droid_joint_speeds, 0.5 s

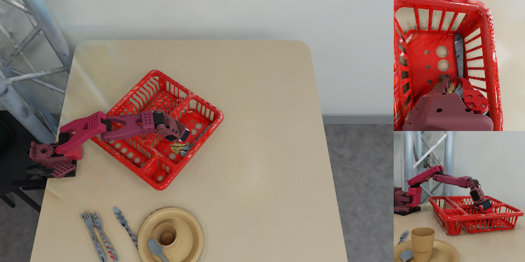R joints -9 59 -55 54 -48, 357 33 23, 50 4 -87, 64 -69 33, 13. Camera 352 -380 912, 2 44 -90, 100 -6 -1

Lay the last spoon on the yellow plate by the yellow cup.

[0.04, 0.03, 0.01, -0.11, 0.03, 0.89]
